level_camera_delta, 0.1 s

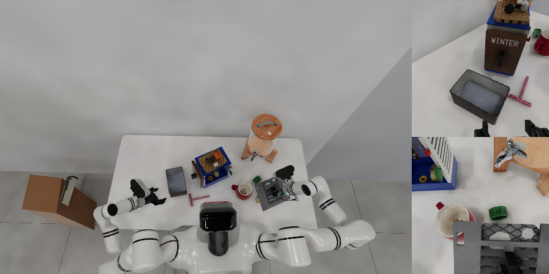R 356 1256 393, -19 96 22, 91 8 41, 14. L -234 1236 373, 47 77 43, 68 0 -74, 62. Camera 1396, 0 87 50, 100 0 0

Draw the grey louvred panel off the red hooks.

R519507496491502495486 L500500500
